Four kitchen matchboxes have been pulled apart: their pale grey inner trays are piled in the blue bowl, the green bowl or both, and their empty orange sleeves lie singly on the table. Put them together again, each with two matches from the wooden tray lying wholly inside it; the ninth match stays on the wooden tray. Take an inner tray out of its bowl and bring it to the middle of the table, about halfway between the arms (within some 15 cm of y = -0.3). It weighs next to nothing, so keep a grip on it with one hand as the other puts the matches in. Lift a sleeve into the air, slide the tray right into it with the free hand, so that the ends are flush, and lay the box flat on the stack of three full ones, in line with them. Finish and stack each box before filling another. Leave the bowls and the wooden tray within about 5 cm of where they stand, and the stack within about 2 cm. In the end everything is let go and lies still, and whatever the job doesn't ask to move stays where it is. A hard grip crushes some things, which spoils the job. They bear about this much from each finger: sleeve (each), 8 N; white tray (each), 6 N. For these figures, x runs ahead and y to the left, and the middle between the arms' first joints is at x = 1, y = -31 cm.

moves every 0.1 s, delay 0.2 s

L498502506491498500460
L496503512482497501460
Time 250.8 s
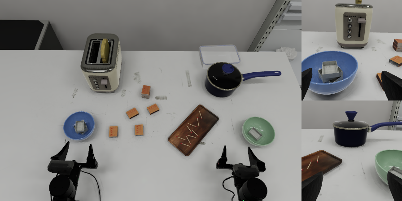C560 R588706318513515598599498487088 L434702320504507600600502496088

L493499520472495501471
L492498524466494501490
L490503526461493500500
L490507524459492499500
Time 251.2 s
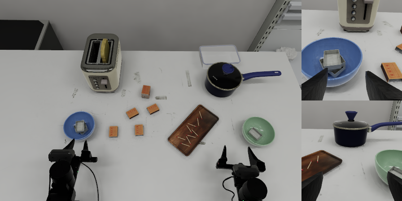C560 R588706318513515598599498487088 L433704324500535594600503498047

L490508523458492498500
L490508521458492497500
L491507519460493496500
L493506515463493496500
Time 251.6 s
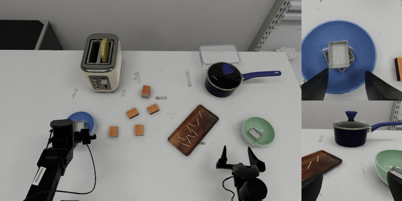C560 R588706318513515598599498487088 L429706335494577564600504506046

L496505509471495496500
L497503505477496496500
L499501501487498497500
L500499499494499498500
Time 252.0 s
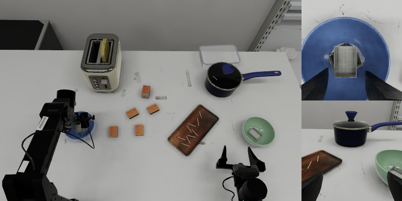C560 R588706318513515598599498487088 L426708342493596526599504512046

L501498499
L501498501
hold
hold
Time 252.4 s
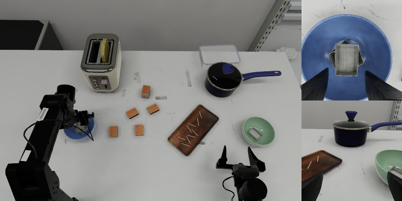C560 R588706318513515598599498487088 L426709342494598518599504513046

hold
hold
hold
hold
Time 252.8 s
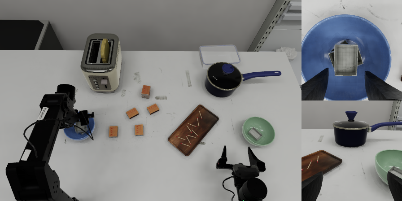C560 R588706318513515598599498487088 L426708342495598518599503513046

R492503504493495501460 L499511504
R484506509485489501460 L497521509500502501500
R472506514477482501460 L497526508
R466506517472478500460 L498524505
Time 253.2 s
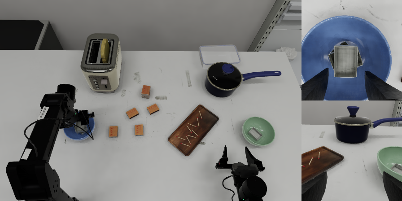C560 R587708319510522597600498490066 L426710343495598517599503513046

R463510518469476497467 L499514502
R462513517467475494482 L499507501
R462514516467475491495 L500503500
R463513515468475489500 L500502500
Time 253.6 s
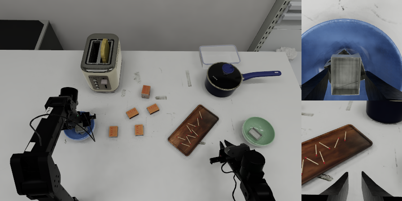C560 R574711325486557581598498518015 L426717344495598517599503513046

R467513513471477487500 L500502500500501500485
R471513510473478486500 L500502500500501500485
R479511505479483488500 L500501499500501500491
R486508502484488490500
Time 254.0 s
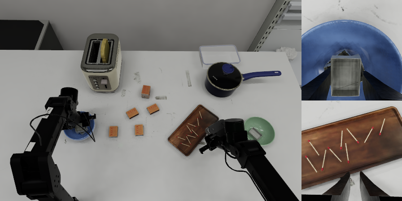C560 R560716332476585547588498548012 L426717344495598518599503513037

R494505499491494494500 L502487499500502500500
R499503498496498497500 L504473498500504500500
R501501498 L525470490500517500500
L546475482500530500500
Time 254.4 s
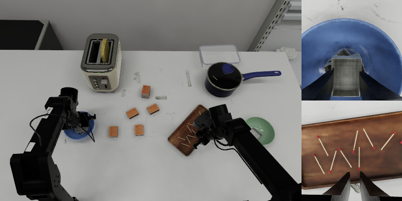C560 R555718333480594528580499560012 L426715344495598517599503511033

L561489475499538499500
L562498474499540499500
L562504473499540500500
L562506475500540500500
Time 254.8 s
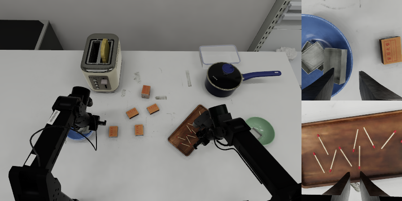C560 R555718333480594528580499560012 L442708338502598519597503475032

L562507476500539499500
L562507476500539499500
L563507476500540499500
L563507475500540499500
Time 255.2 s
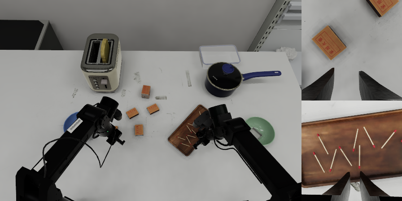C560 R555718333481594527580499560012 L465710328510598515572503431032

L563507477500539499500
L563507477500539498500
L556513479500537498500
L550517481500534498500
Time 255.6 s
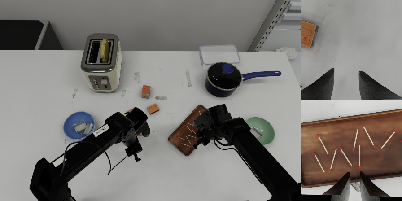C560 R555718333481594527580499560012 L488714319515599507529502404032

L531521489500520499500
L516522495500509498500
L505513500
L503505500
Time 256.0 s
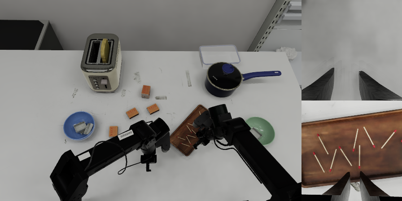C560 R555718333481594527580499560012 L503722312517599500494501400032

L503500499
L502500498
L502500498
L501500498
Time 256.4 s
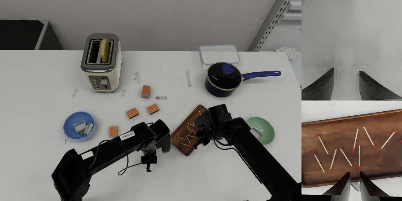C560 R555718333481594527580499560012 L503724313518598501493502400032

L495486501499498500500
L489473504499497500500
L466469513500493500500
L448474520500490500500
L435484523499489501514
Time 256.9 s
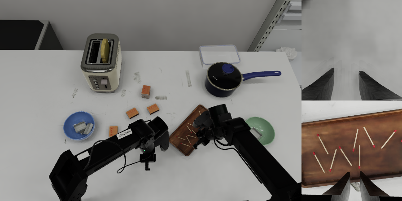C560 R555718333481594527580499560012 L501719314519598501496501400032

L434489521499490501514
L435490521499490500509
L436490522499490500500
L436490522499490500500
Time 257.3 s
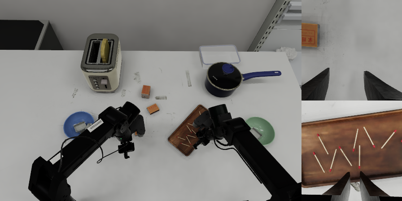C560 R555718333481594527580499560012 L477712324518598504512502401044

L436489522499491500500
L437488523500491499500
L437489523500491499500
L442490520499491499500
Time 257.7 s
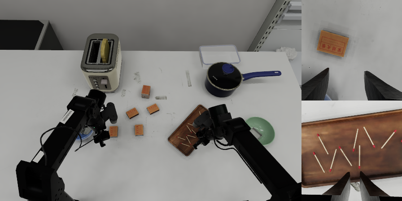C560 R555718333481594527580499560012 L452709334517598506528501404045

L446490519499492499500
L461496513499494499500
L473501509499496499500
L489501503
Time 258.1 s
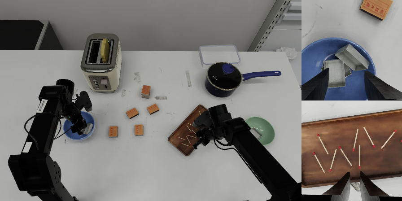C560 R555718333481594527580499560012 L430706342517598509541501409045

L498499501
L502498500
L502498500
L502498499
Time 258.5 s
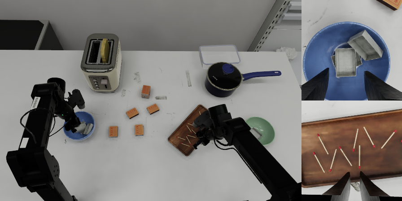C560 R555718333481594527580499560012 L425707344517598509543500410045

L502498499
L502498499
hold
hold
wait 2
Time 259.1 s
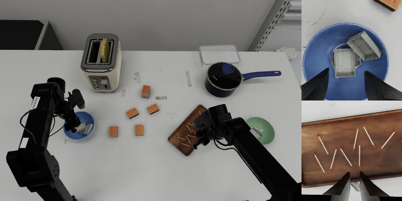C560 R555718333481594527580499560012 L425706344517598508543500410045

hold
hold
hold
hold
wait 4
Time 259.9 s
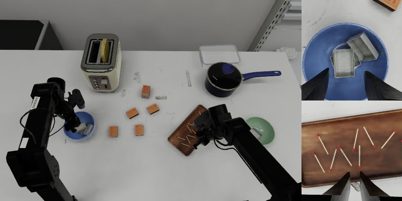C560 R555718333481594527580499560012 L425706344517598508543500410045

L499510501499499503500
L499519502498498505500
L497530502497497508500
L495535502496496510500
L495530502497496508500
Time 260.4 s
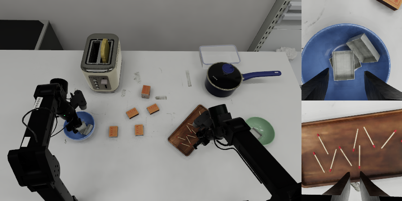C560 R555718333481594527580499560012 L426710344515599507543500410045

L496524502499497505500
L497514501
L497508500
L497504499
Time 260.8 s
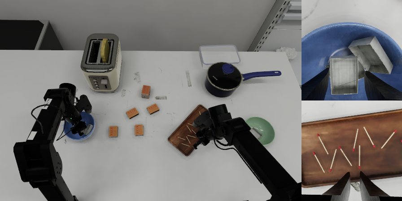C560 R555718333481594527580499560012 L426719344508600505545501411045

L497504499
L497504499499500501486
L497503499499500501486
L498503499499500501491
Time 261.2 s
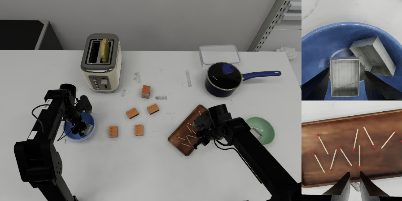C560 R555718333481594527580499560012 L425719344507600505545501411042

L498502499
L498502499
L499502499
L499502499
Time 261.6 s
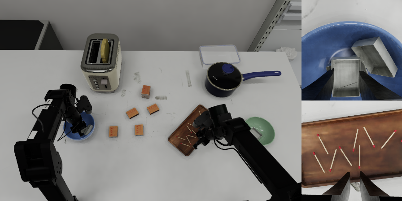C560 R555718333481594527580499560012 L425720344507600505545501411033

hold
L497485500
L495469501
L512454496501503499500
L531450488501508497500
L553466478501511496500
L564483474501512496500
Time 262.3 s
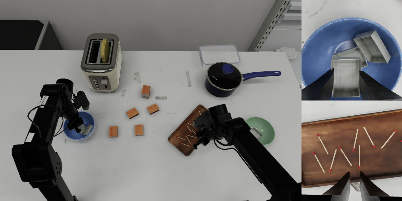C560 R555718333481594527580499560012 L424712345505600505546502411033

L570499472500512495500
L570505473501511495500
L569508475502511494500
L569508476502511494500
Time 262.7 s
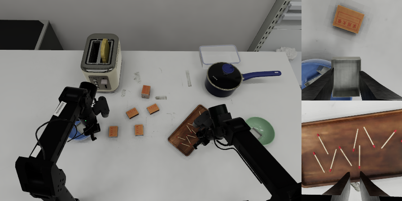C560 R555718333481594527580499560012 L448705334508600503528500404033

L569510476501511494500
L569511475501511494500
L569512475501510494500
L569512475501510495500
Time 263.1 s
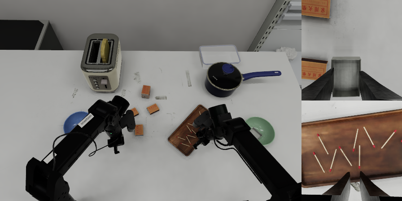C560 R555718333481594527580499560012 L473710324512599502511501401033

L563515478500510495500
L558518481500510495500
L539519490501506495500
L524520495501502495500
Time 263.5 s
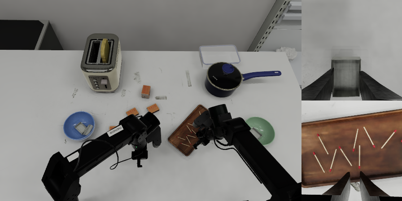C560 R555718333481594527580499560012 L496718314514599500496500400033

L511511499501500496500
L507503500
L506496500
L504496500
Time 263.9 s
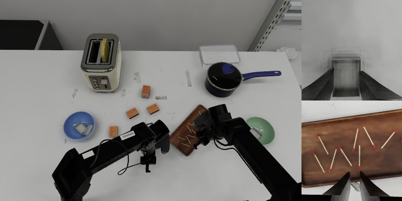C560 R555718333481594527580499560012 L502725312516599500493501400033

L504496499
L504496499
L504496499
L503497500
L502498500
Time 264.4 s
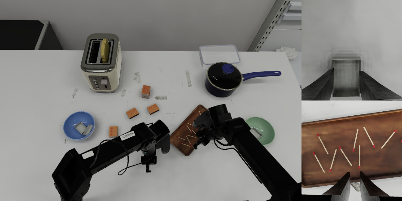C560 R555718333481594527580499560012 L503725312517599500493502400033

L501498501
L501498501
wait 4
L500503500
L500506500
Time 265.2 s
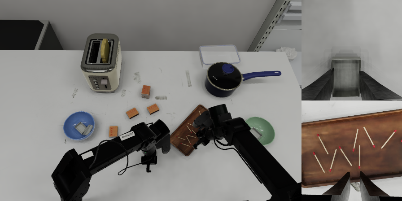C560 R555718333481594527580499560012 L504724312518598500493502400033

L500505500
L498505499
L498504499499500501521
L498504498499500501521
L498504498499500501513
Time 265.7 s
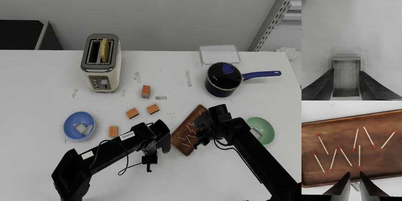C560 R555718333481594527580499560012 L504725313519598501493502400036

L498504498
L498503499
L499502499
hold
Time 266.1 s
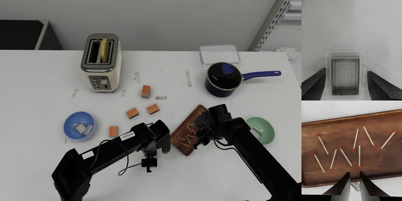C560 R555718333481594527580499560012 L504725313519598500493502400052

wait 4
R498506505 L499499501499500494500
R497511510 L498498501499500487500
R495516515 L498496502500500477500
R494518517 L500496502501500470500
